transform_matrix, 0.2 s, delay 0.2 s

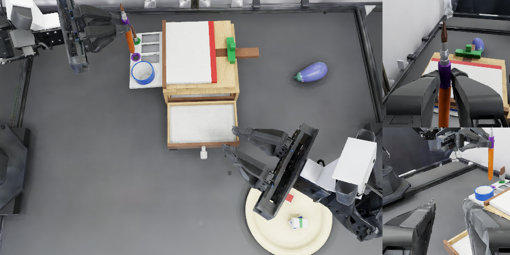R 5 -53 235, 55 83 0, 82 -55 -15, 27. L 229 135 211, 27 -96 -10, -96 -27 -2, 11. Camera -116 8 679, 30 1 -95, -1 -100 -1
right matrix: 0.128 0.824 0.552 0.005 -0.080 -0.546 0.834 -0.053 0.989 -0.151 -0.004 0.235; gripper: 0.027
left matrix: 0.012 -0.964 0.267 0.229 -0.100 -0.267 -0.959 0.135 0.995 -0.016 -0.100 0.211; gripper: 0.011

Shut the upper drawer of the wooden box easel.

right matrix: 0.146 0.900 0.411 0.005 -0.025 -0.412 0.911 -0.058 0.989 -0.143 -0.038 0.232; gripper: 0.028
left matrix: 0.010 -0.961 0.278 0.233 -0.090 -0.278 -0.956 0.137 0.996 -0.015 -0.090 0.197; gripper: 0.000
